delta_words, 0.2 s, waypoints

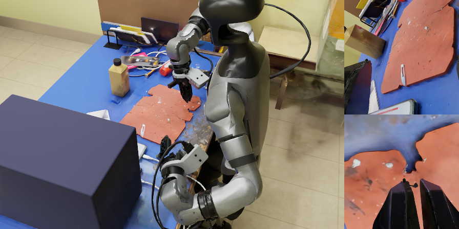R 50 733 866, 20 96 -18, -68 0 -73, 6. L 2 697 629, -1 14 99, 58 81 -11, 56. Camera 783, 0 68 73, 100 0 0

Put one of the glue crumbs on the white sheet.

R left 30 up 6 near 8 tipnear 3 cw 12 tipleft 3 close 6 L right 0 tipaway 0 close 1
